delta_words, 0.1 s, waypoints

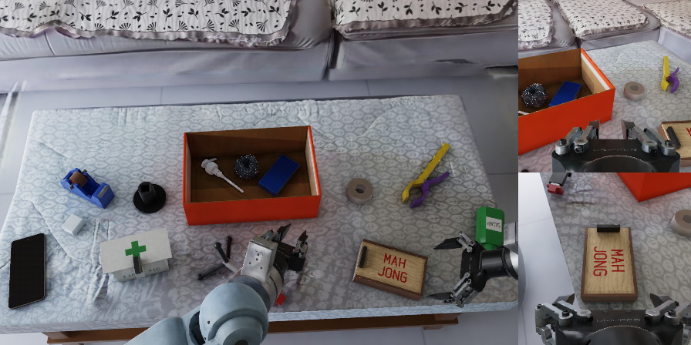R 346 914 325, -54 82 18, 30 0 95, 104. L 73 832 380, 37 59 72, 91 -6 -41, 31. Camera 967, 0 85 52, 100 0 0

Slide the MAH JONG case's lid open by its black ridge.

R left 1 tipaway 0 L right 82 down 28 near 5 tipnear 2 cw 2 close 1
